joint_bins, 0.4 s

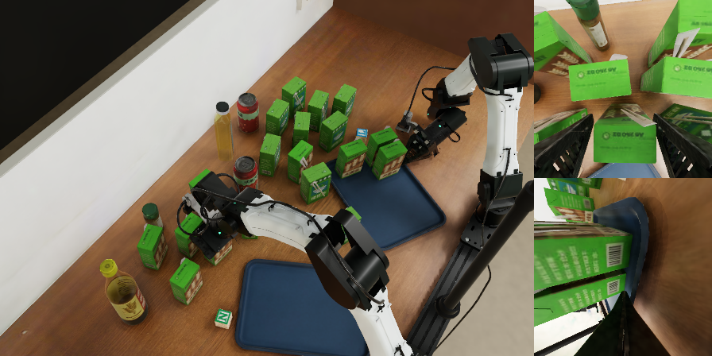R joints -45 125 57 -58 -56 -43, 251 -304 20, 34 81 -48, -17 -44 -88, 0. L joints -7 121 91 -33 -2 -1, 502 198 90, 44 -3 -90, -7 -100 -1, 82. Camera 78 580 1101, 33 -47 -82, -82 -58 0

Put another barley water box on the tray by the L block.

128 128 128 128 128 128 0 127 128 127 129 127 128 207
